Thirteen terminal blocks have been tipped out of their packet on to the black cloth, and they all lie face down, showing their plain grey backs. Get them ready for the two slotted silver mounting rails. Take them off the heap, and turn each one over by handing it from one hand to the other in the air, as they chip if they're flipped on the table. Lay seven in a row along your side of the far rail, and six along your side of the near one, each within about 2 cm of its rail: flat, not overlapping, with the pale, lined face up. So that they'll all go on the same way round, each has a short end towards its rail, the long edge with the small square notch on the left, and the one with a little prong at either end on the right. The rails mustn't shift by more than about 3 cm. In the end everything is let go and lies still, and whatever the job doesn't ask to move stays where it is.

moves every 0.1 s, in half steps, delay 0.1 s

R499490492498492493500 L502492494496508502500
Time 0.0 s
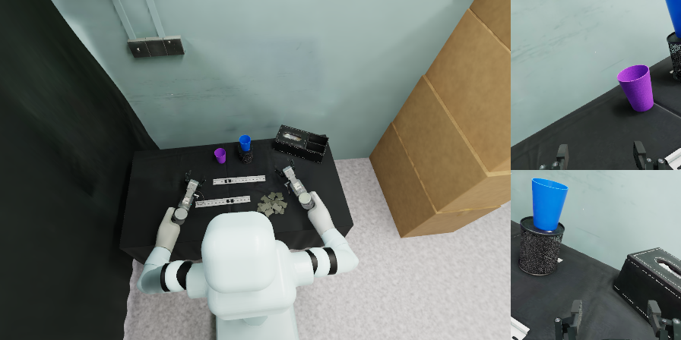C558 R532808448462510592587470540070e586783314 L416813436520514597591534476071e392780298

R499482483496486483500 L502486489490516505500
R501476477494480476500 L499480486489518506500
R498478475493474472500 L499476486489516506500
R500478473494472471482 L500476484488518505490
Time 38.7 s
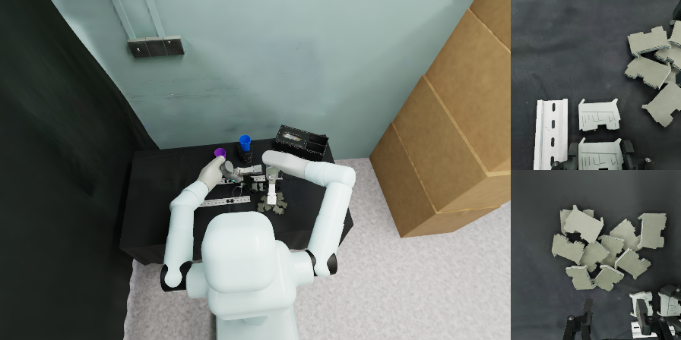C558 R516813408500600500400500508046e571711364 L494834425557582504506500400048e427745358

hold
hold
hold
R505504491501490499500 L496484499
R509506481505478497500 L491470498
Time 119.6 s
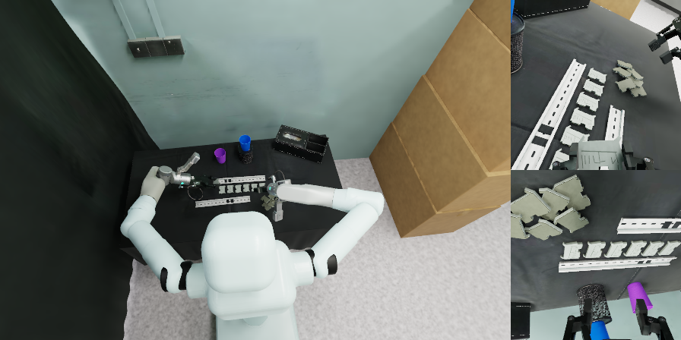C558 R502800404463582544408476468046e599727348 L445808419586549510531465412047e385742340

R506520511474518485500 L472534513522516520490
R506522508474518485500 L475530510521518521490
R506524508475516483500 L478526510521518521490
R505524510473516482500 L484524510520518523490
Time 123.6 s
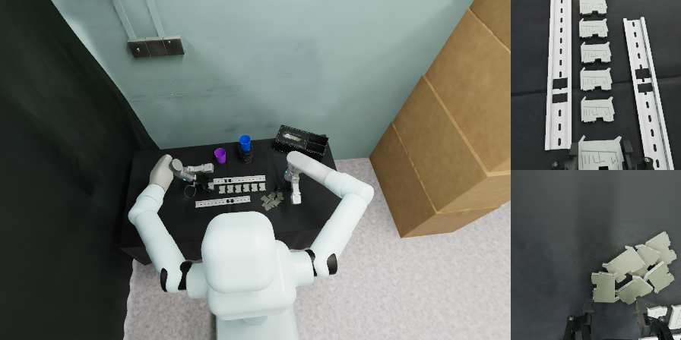C558 R529820408477597492404476487046e589725356 L435823422557582503506500400047e393735349

R511504499499494507500
R513504501499496507500
R506504500e500494500
Re497490503
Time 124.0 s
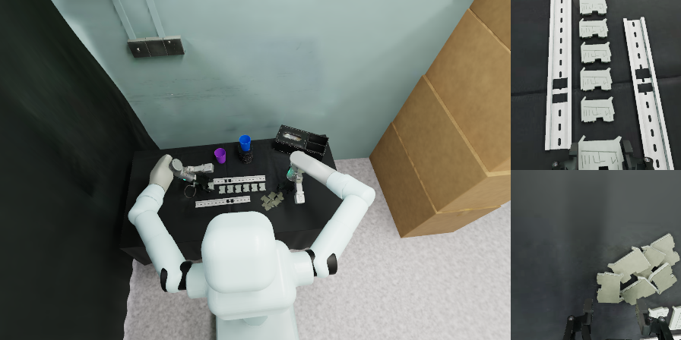C558 R531820408473596490405472484046e590726355 L435823422557582503506500400047e393735349

hold
hold
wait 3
R496516496 L506512500
R491534495 L511524502
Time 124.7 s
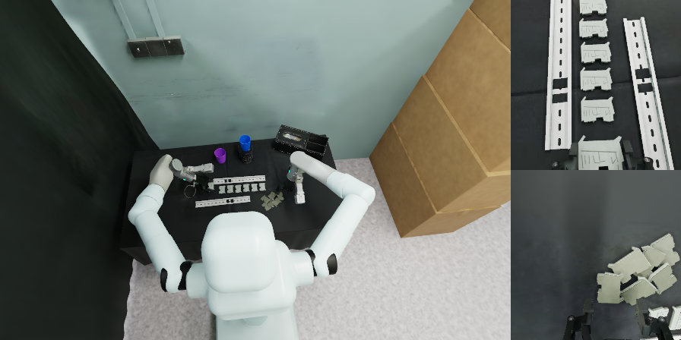C558 R531821408473596491405472484046e590725356 L435823422557582503506500400047e394736349

R488544489 L514538499
R487542491 L514544499
R488534492 L507538498
R491526495e485502511 L504530498
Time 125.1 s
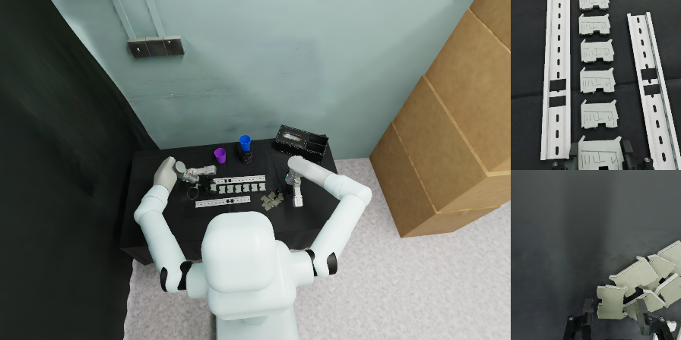C558 R529828407473596491405472484046e588728357 L438830422557582503506500400047e397739350

R493518496e485496511 L500522500
R499514499 L501518499
R500508500 L500512497
R499506499 L500506497
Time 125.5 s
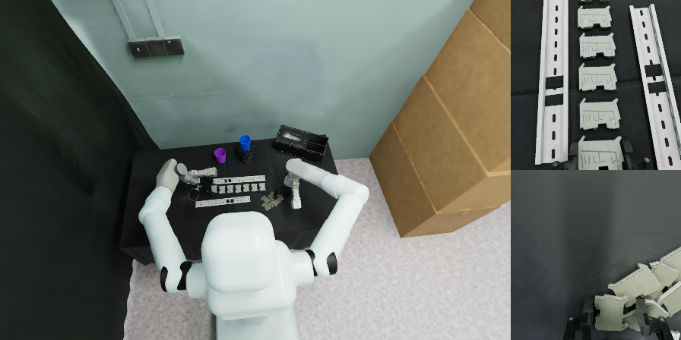C558 R528832407473596491405472484046e586729358 L438834422557582503506500400047e399742351

R500504497499500499477 L500504500501498499514
R500502497497500500477 L500502500501498499507
R500500497497500500484 L500502497499500499505
R499502499500500500489
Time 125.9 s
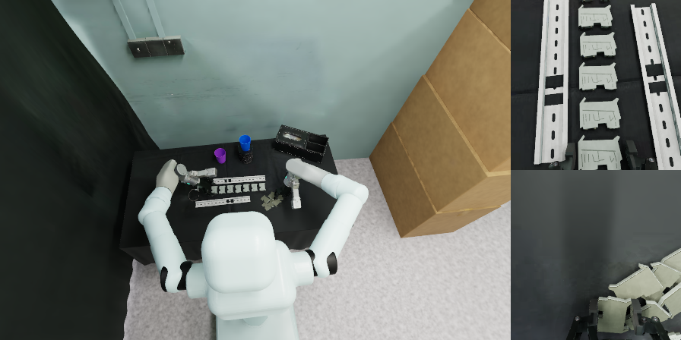C558 R528832406473596490405472484034e586729358 L438834422557582504506500400054e399742350

R500502497500500500489
R501500499500500500489
R503484500 L501486499
R503468500 L504470496
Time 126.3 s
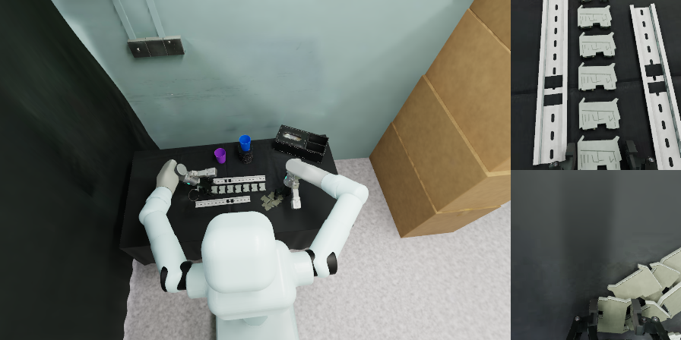C558 R528832406473596490405472484034e586728358 L438834422558582503506499400054e399742350

R497446500498506509490 L511448491501498490500
R491434498497510519490e527466481 L516436482500496479500
R489430498496514523490e531468477 L518436476498494469506
R486430495494514524490 L521438473498494463506
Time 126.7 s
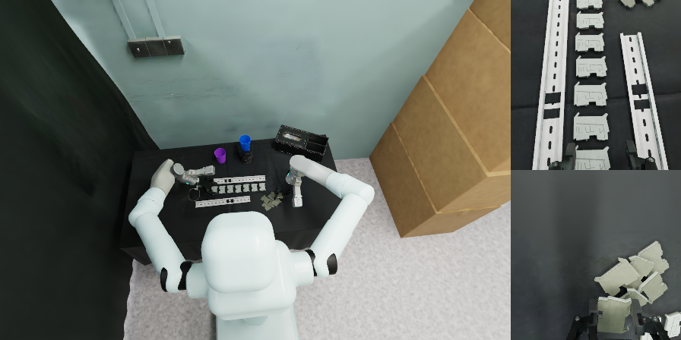C558 R527822405465593489407463490034e590724356 L441824419566575504508498400055e391738346

R481432491495514527490 L525444469498494460505
R475430492493514529490 L526448464498494460500
R474432490493512529490 L527450463496494462500
R472432489493510529490 L527452463495496461500
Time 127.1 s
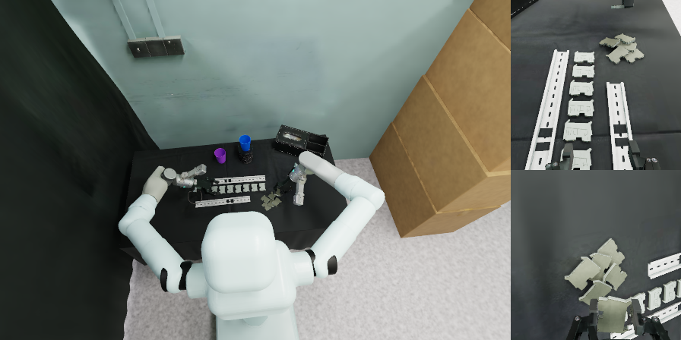C558 R523811403449585488414449500034e596722351 L446813415582557507512495401060e385739340

R469436486492510527490 L530452463496496459500
R468436488492510527490 L532454461496494462500
R468436485493510529490 L533454460496494462500
R468436485493508529490 L532454461498494460500
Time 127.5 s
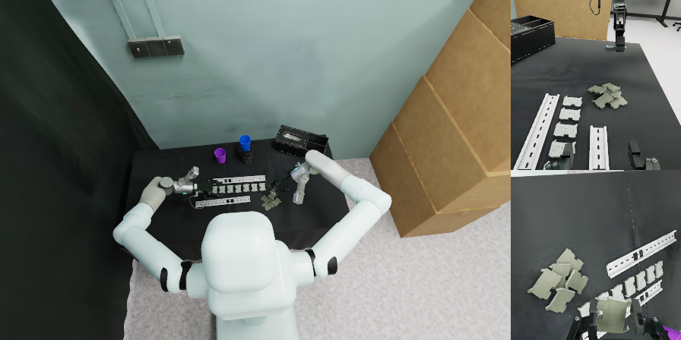C558 R516797399431571487428431511034e600721346 L454801407595529510514488402060e379743333

R465438485493508529490 L533458460498494460500
R464440484493508529490 L534458461495496461500
R462442483493506529490 L536456462495496461500
R462444480493506529490 L536456462496496462500
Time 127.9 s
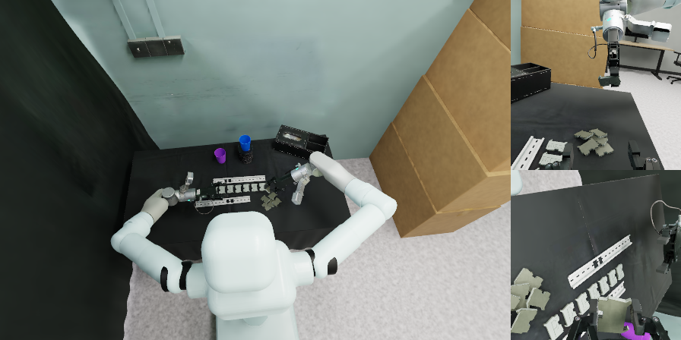C558 R509785396417555488444419518034e604721342 L460791400599501514514482403060e377748327

R459446480492504530490 L537458461496494462500
R459446480492504530490 L539458462496494459500
R456448480495504530490 L540458463496496459500
R456450480495504530490 L545458465498496460500
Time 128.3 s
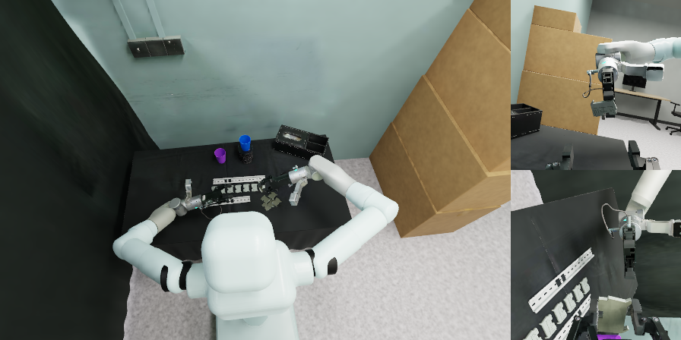C558 R501774392407535488463410524034e605723340 L468781393594473519513477404060e378753323

R453456477495502530490 L546454469498496460500
R449460479495502530490 L548456473496496459500
R462476485496502523490 L536470484497498470500
R477490490498500514490 L521486492498498485500
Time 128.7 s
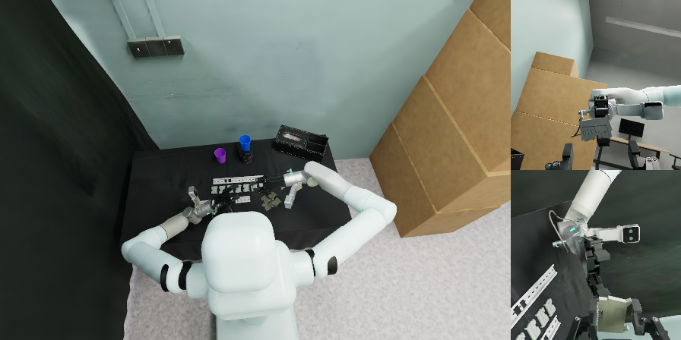C558 R492765388402515490483406528034e605726340 L476772388583449523509472405060e382761322

R486496495499500510490 L511490499499498489500
R484494497498502511490 L511490499499498489500
R487494499499502510490 L511492499501500490500
R493498499 L506498500e509518492
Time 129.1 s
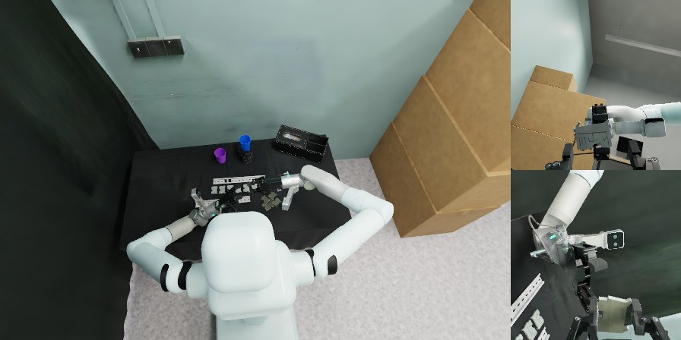C558 R489764387401506490491405530034e605729341 L479770388578443524508470405060e385764322

R497498500 Le505512491
hold
R499496501
R499496501
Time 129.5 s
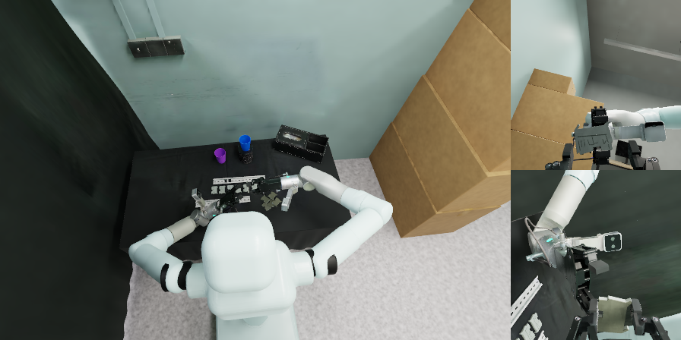C558 R488764387401505490492405530034e604730341 L479769388577441524507470405060e386766321

hold
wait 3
L504498504494498500500
L512496508487498499500
L520490507487500499500
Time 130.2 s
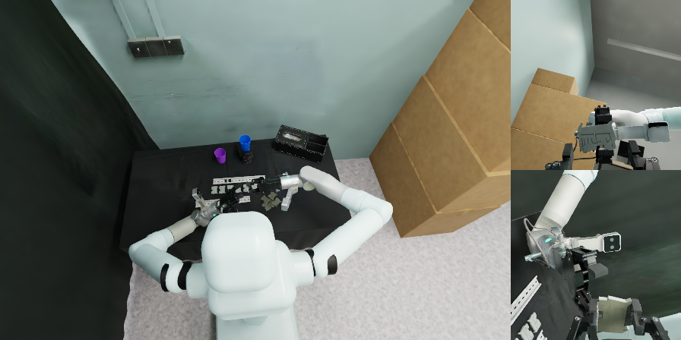C558 R488764387401505490492405529034e604730341 L480770389577442527508467406060e386766321

L522486509490500499500
L519486509493500502500
L514490505
L513488503
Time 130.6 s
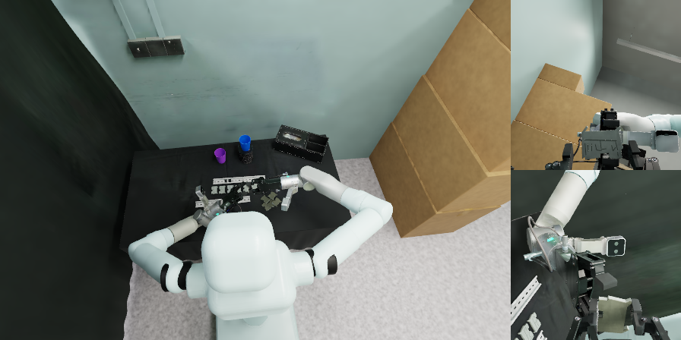C558 R488764387401505490492405529034e604730341 L484768391577444531509461408060e385765322

L514488505
L516488503
L513490503
L510492501
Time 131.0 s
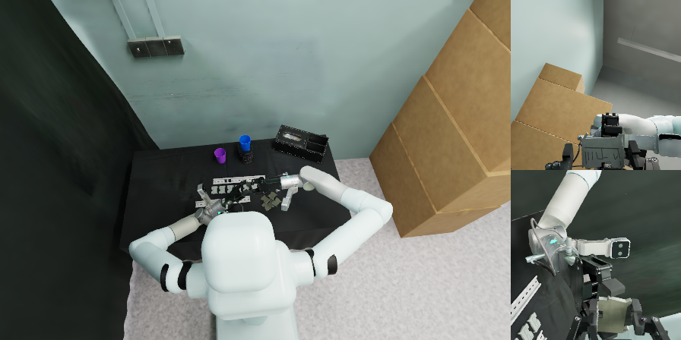C558 R488764387401505490492405529034e604730341 L486766392577445531509461408060e386765323

L506494500
L504498498499502499477
L503498500499502499477
L501498499500500500484
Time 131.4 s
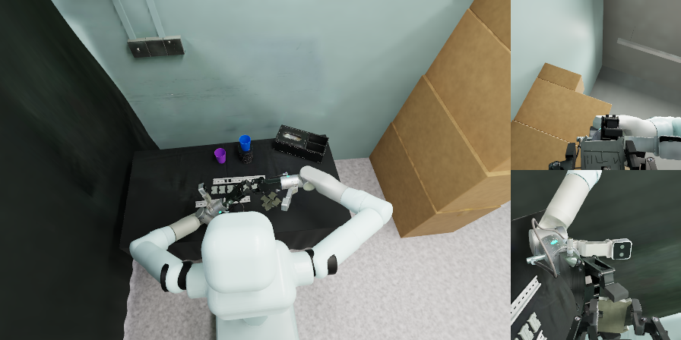C558 R488764387401505490492405529034e604730341 L487765392577444531508461408050e386765323

L500500500500500500491
L500500500500500500491
L500500500500500500491
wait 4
R500500500500500500514
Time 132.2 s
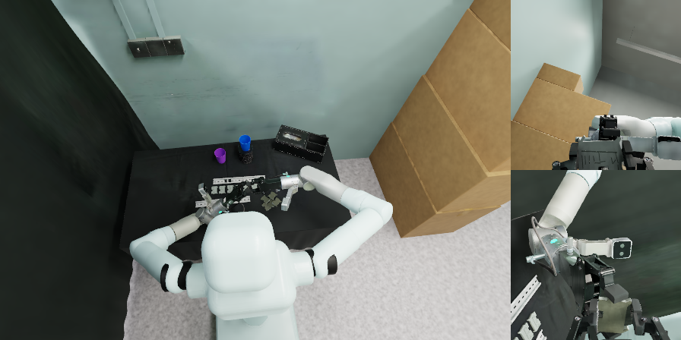C558 R488764387401505490492405529034e604730341 L487765392577444531508461408047e386765323

R500500500500500500513
R500500500500500500510
hold
hold
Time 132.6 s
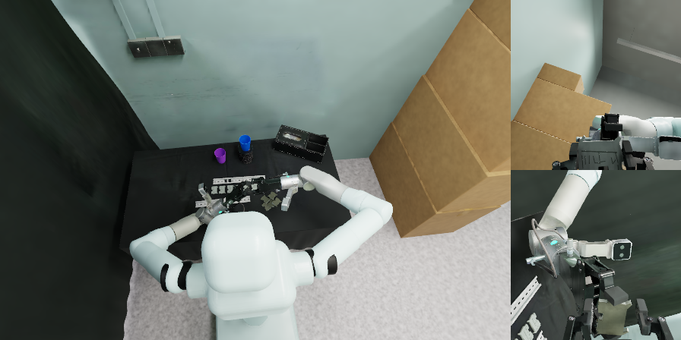C558 R488764387401505490492405529046e604729341 L487765392577445531508461409047e386764323

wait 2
R513508506504494493500 L487506499502502510490
R529514510509490484500 L473514497503504521490
R534530522514486475500 L462530501502506531490
R533544526517482472500 L463540502504506535490
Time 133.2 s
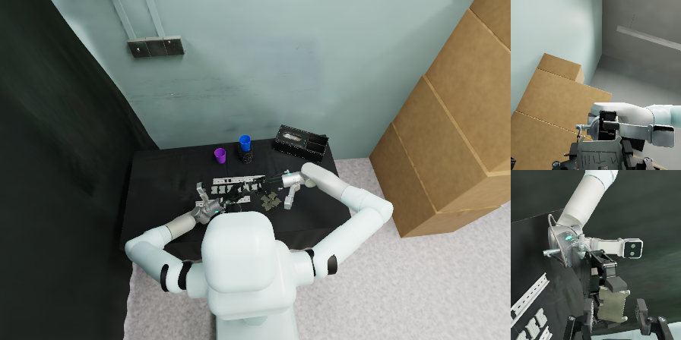C558 R491766388402513485484405525046e603728343 L484768391583452528510462408047e382761323

R526552528518480471500 L468548503505506537490
R520554529518480471500 L469552505504506535490
R515554529518480471500 L473554506504506535490
R515554529517480469500 L476556506504506538490
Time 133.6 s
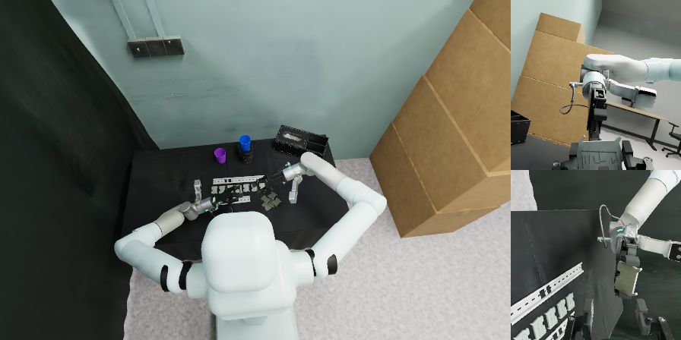C558 R497777392410535474461408509046e597726349 L478778391594474522513468406047e377753322

R513556528517478469500e428428554 L479556506504506538490
R516558527519478466500 L478554507504504535490
R513558528519480466500 L481554507504506535490
R512558526518480468500 L483556507504506535490
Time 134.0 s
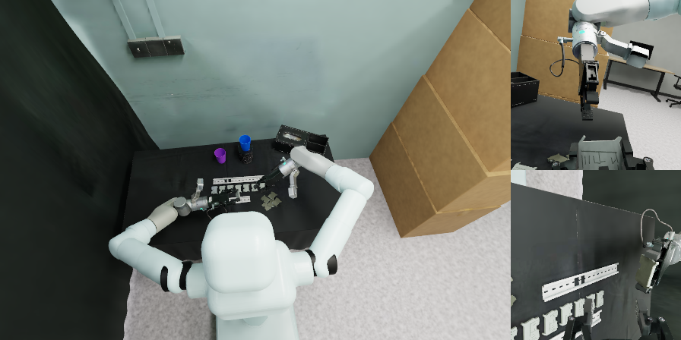C558 R499788397424557467443418491046e585717359 L474790391598499517516474405047e375748323

R510560525517478469500 L485556508504506535490e499490504
R509560524517478469500 L485556505504506535490e499492504
R507556522517480469500 L488552508505506534490
R507556519517480469500 L489550506504506535490
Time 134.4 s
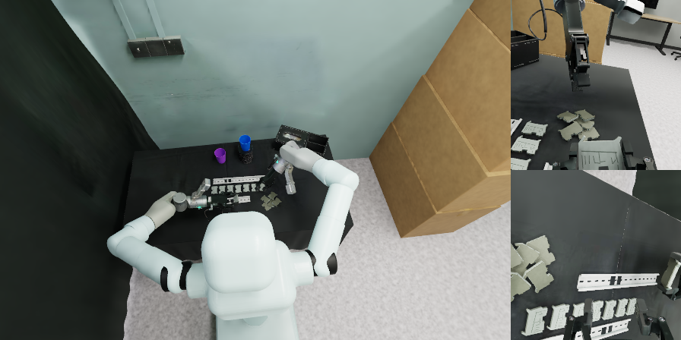C558 R501800402444575466430435472046e573714364 L471802392596524513517481403047e375746324

R508552515517478469500 L493546505504506535490
R506548511517478469500 L496540504505508534490
R506542511517480469500 L500536503505508534490
R506540511517480469500 L500534503504508535490
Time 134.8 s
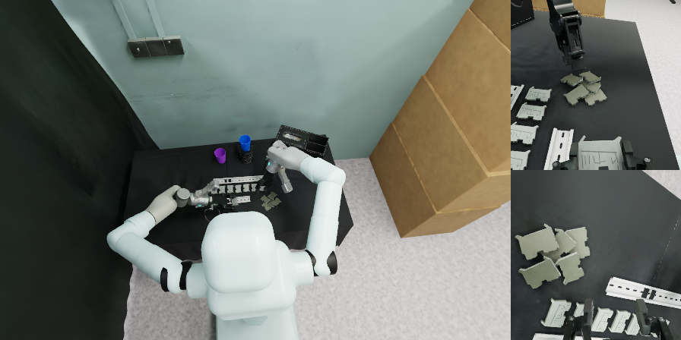C558 R503809406467589469423455454046e562714368 L469812393588547509517488402047e375742328

R506534511517478469500 L501530501504508535490
R503528508517480472500 L503524503505508531490
R502516504512488481500 L506512500504506520490
R501514501509488484500 L506510500503504518490
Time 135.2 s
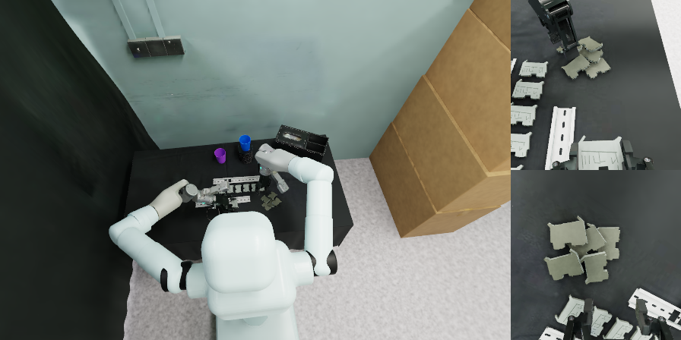C558 R504816408489597477424477440046e552713369 L469818393575566507514494401047e377739332

R507516504509486481500 L501514499503504521490
R504516501510486480500 L504512501503506521490
R504510501506492487500 L504506501502504513490
R503510500506492490500 L504506501502504513490
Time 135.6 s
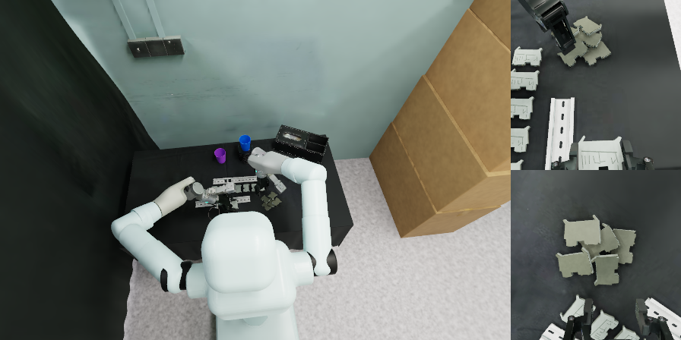C558 R504818408502598483427489432046e546713369 L469821393565576506512497401047e379737335

R506514502508492485500 L501514499501504517490
R501514499506490487500 L506510500502504515490e512502513
R501508499504494493500 L506504500503502508490e506506505
R506506500 L506500500
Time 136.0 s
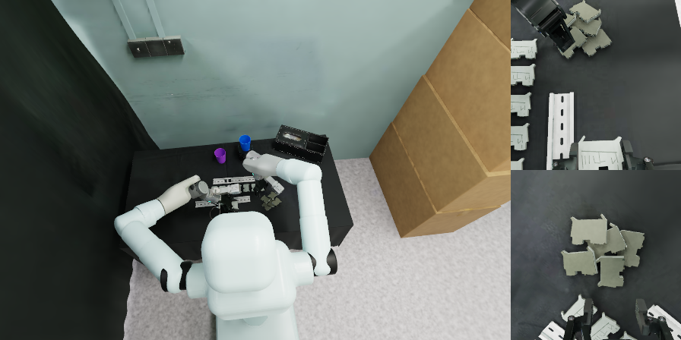C558 R504820409510599488430498428046e543712369 L469823393557582506510500400047e381737337

R504502498
hold
hold
hold
hold
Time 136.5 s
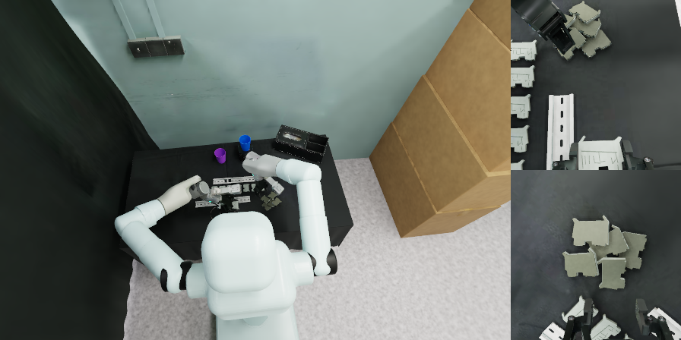C558 R505821408511599488431499428046e542713369 L469823393557582506510500400047e381737338

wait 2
R501522499 L514512499
R504544496500500503500 L527522500499498501490
R505554491e522548506 L534536498
R508548491497500503500e526548507 L534540501
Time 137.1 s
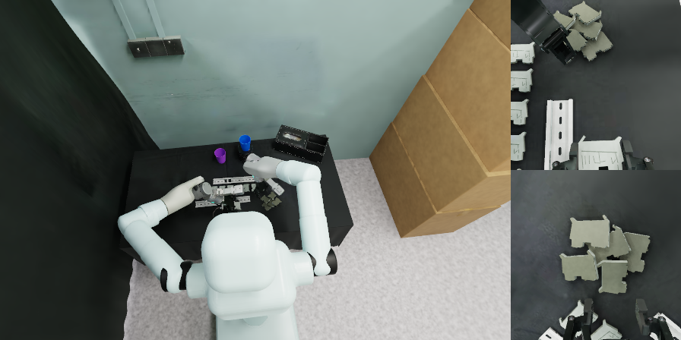C558 R505825409510599489431499428046e543715369 L473826393556582506510500401047e383739339

R498538490498500506500 L520536499
R498530493 L505530497
R500520494 L499522499
R501516496 L500516497
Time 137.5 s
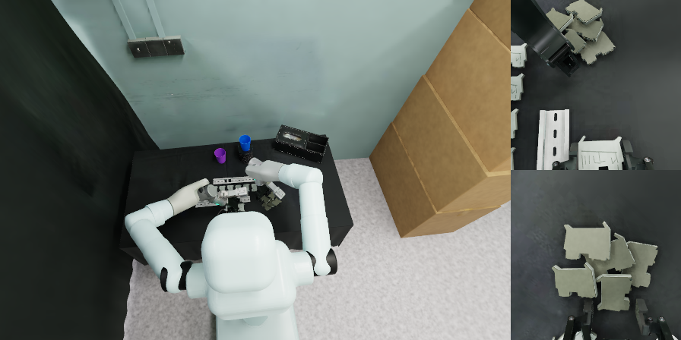C558 R505832407508599488431497427046e546721370 L476832393557582506511500401047e387743341

R501510499 L499510499
R501508501e507516501 L499508499
R500504500500500500477e507514501 L499504499499500499514
R497502497499502501477 L499502499499500499507
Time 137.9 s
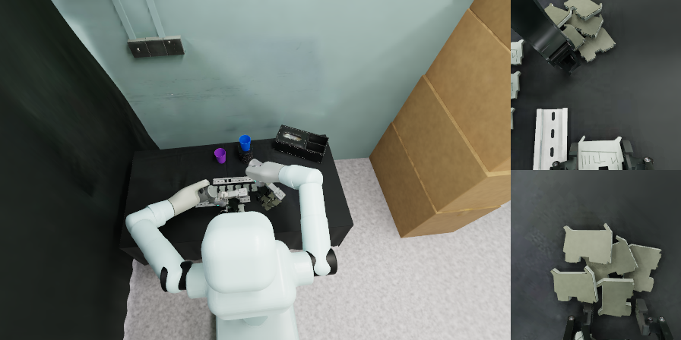C558 R506834407509599489431498427043e546723370 L476834393557582506511500401047e387744341

R500502497499502501484 L499502499500500500505
R500502497497500500488
R500502500499500499488
R500502500500500500488
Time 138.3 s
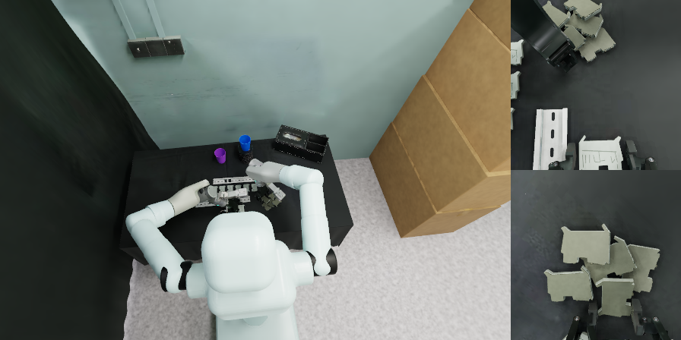C558 R506834407508599488431497428035e546724370 L476834393557582506511500401054e387744341

R499486499 L499484501
R497468500 L499468501
R495452503506498508490 L498452506493494493500
R495448506514498518490 L498448506485488487500
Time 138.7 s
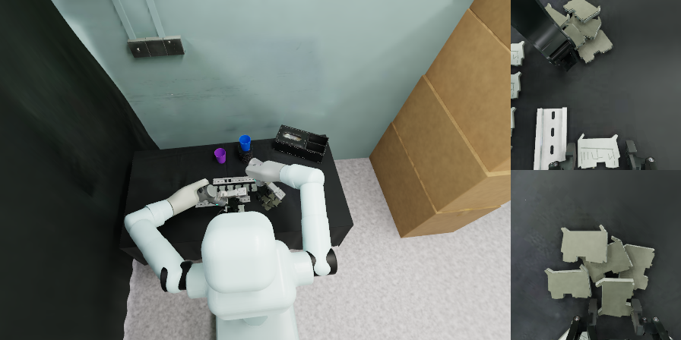C558 R505831407507599488431497427035e549721370 L476831393557582505511498401054e386742341

R496446502519496527490 L494448510481484483506
R496444502522496533490 L492450512476482482506
R496442499522494533490 L490452515475482480505
R494444498523494531490 L491452513475482480500
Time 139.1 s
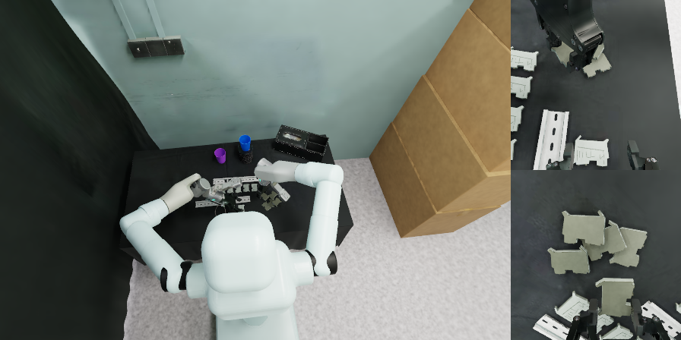C558 R504821407488599502434494425035e565713367 L475821393567574499520480404059e384741339

R493444496523494534490 L489454512473480482500
R493446496523496534490 L491452510472480480500
R493446496523496534490 L489452512473480479500
R491446495522494533490e586520448 L488454513475480480500e492512485
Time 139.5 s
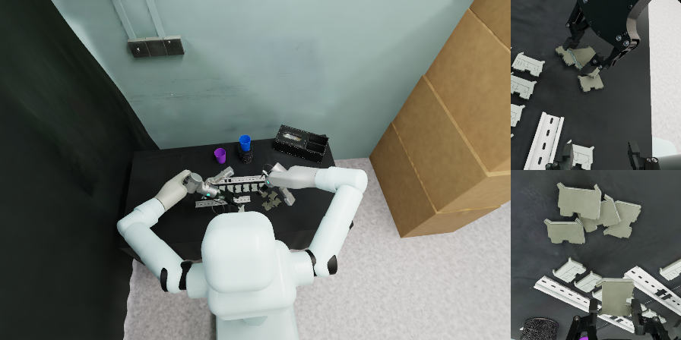C558 R502811407465592518439492421035e583710359 L474811394578563494528458414060e382741337

R493448493522494533490e580528445 L489456512475482480500
R491450492522496535490 L492454512473482479500
R491452489521494534490 L491454513472480480500
R492452491522494533490 L491454513472480480500
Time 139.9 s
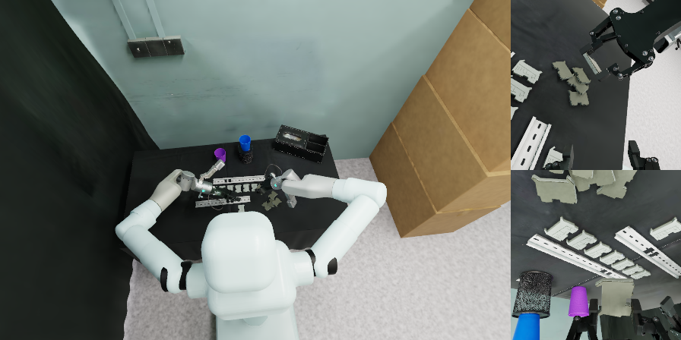C558 R499800406443576531444492418035e597714348 L473801396587550494530438428060e381742335

R492456491520496531490 L492454512475482480500
R491458489520496531490 L492454512475482480500
R490458491522494533490 L492454512473480479500
R491460489520494531490 L491456513472480480500
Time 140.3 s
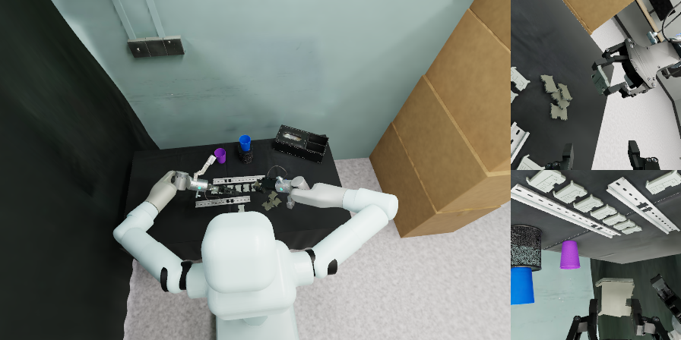C558 R496789405426554540449493414035e605718340 L472791398594535497528421446060e379743332

R491462489522494530490 L495458512472482480500
R487462491522494530490 L498454511475482480500
R485464492520494531490 L501456511475482480500
R484464494520494531490 L501456511473484479500
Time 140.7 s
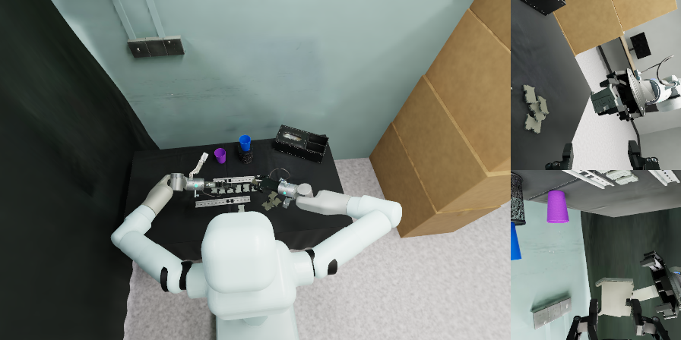C558 R493779404415528544453496412035e608722336 L471782401598521505522408467060e377745329

R480466496522494530490 L509458511472484480500
R474468496522494530490 L513460512473482482500
R479484500515494519490 L516474506482488487500
R483500501508496509490 L513490503491494492500
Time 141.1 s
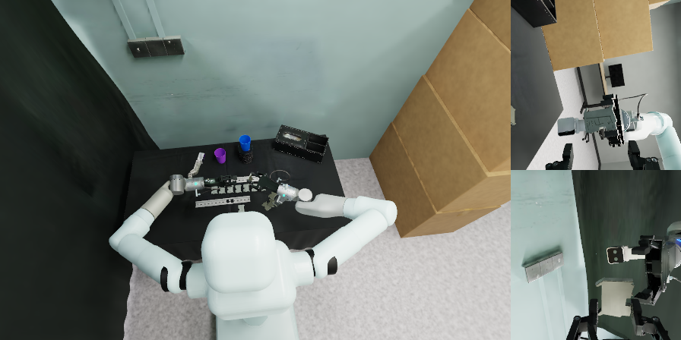C558 R489770404410502544456500410035e606727339 L473774403599509514511401488060e376745327

R485498502507496507490e488522513 L513494503493496493500
R485498502509496508490e488522513 L516494503491494495500
R489500501506498508490 L514496502493496496500
R493504499 L507500498
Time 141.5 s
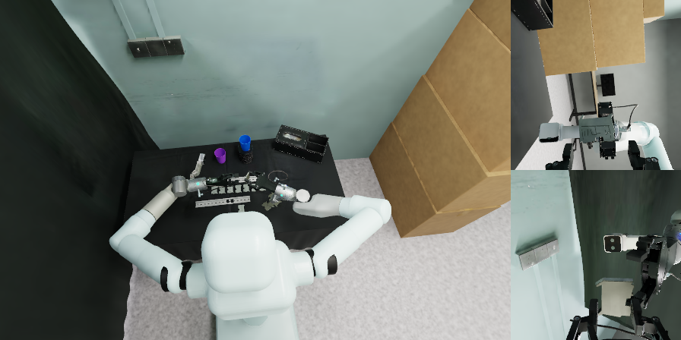C558 R487769405410493542458502409035e604730342 L475772404598506518507400494060e376746326

R496504499
hold
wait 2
L510504504497500497500
L519508509494500495500
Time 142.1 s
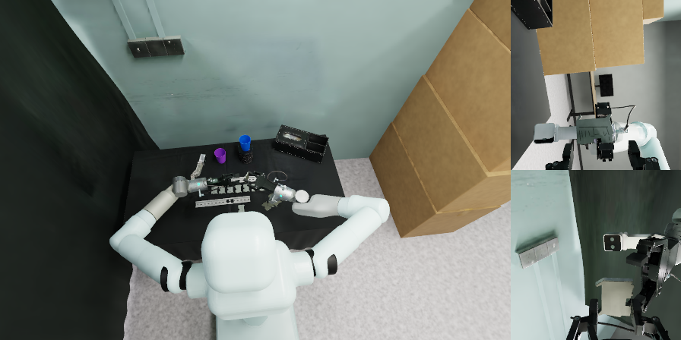C558 R486769405410492542458502409035e603731343 L476772404598505518506400495060e376746327

L526510510493500496500
L526508510
L523506507496500499500
L516502506
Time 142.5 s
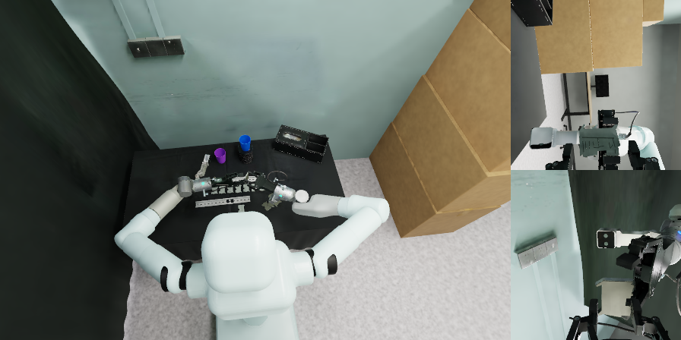C558 R486770404409492542458502409035e603731343 L481774406598504517504400499060e379749329

L512502505e511518502
L513500506e510518501
L514498505
L513498503
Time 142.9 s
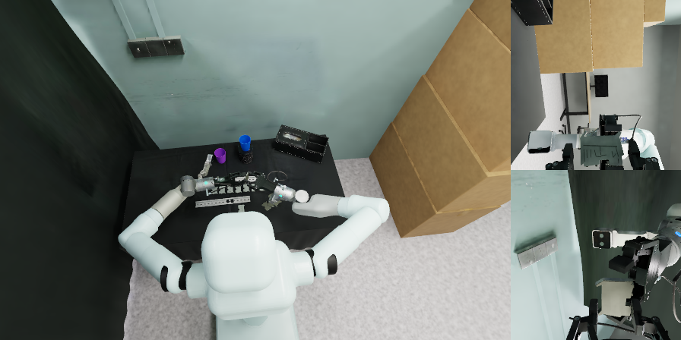C558 R486770404409492542458502409035e603731343 L484774406598504517504400500060e381751330

L510498504
L509498502
L506498502
L503498503500500500478e505512497
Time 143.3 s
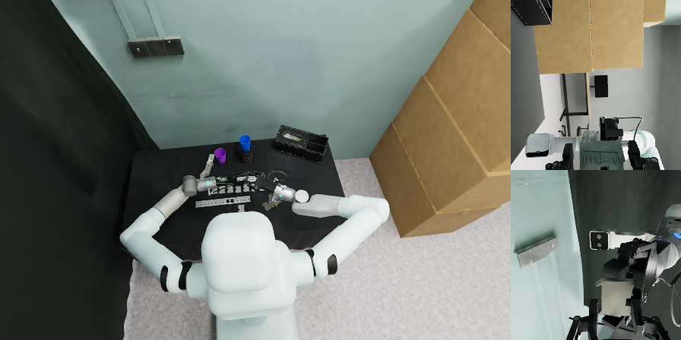C558 R486770404409492541458502409035e603731343 L486774407598504517504400500060e382752331

L500498503500500500478e504512496
L499498501500500497484
L499500501500500500491
L499500501500500500491
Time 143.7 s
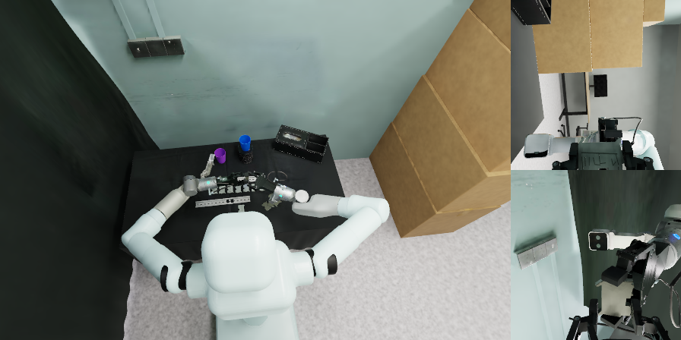C558 R486770404409492541458502409035e603731343 L486774407598503517503400500047e383753331

L499500501500500500491
hold
hold
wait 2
R500498500500500500514
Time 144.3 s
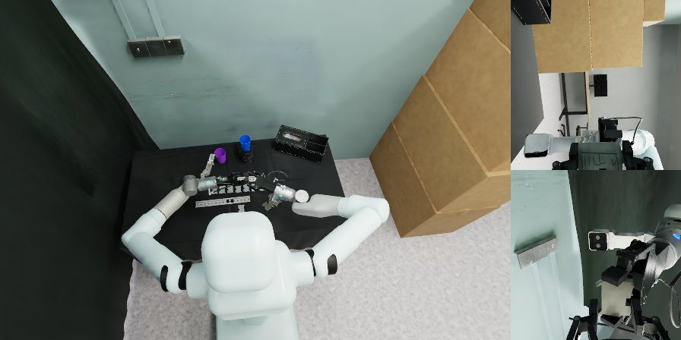C558 R486770404409492541458502409035e603731343 L486774407599503517503400500047e383753331

R500498500500500500513
R500498500500500500510
hold
hold
